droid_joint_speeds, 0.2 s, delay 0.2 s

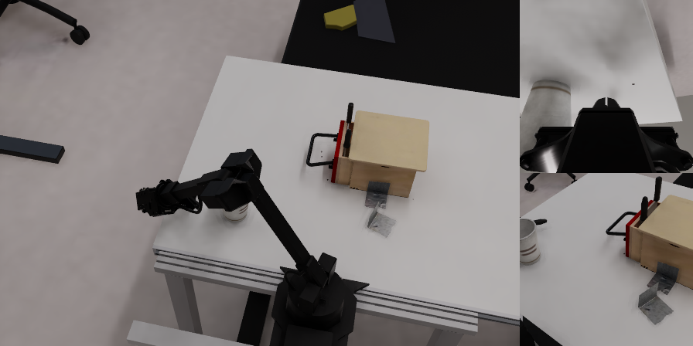R joints 75 33 10 -48 73 -48, 202 294 48, 63 -38 -68, 52 86 1, 2. Camera -529 -17 1118, 60 13 -79, 21 -98 -1

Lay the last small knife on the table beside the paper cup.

[0.00, 0.10, -0.01, -0.01, -0.05, 0.06, 1.00]
